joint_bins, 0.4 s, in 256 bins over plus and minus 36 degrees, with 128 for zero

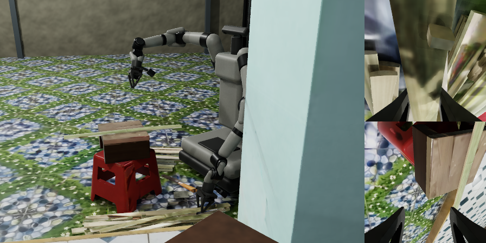R joints -63 81 -50 -94 -43 -60 -20, 445 -307 537, 38 38 -84, 17 87 47, 47. L joints -34 34 -77 -53 -104 -14 -11, 406 280 60, 36 2 -93, 13 99 7, 30. Camera 1286 1455 1032, -52 -78 -34, -84 55 0

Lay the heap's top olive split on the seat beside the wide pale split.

128 128 128 128 128 128 128 135 128 128 127 123 130 128 123 0
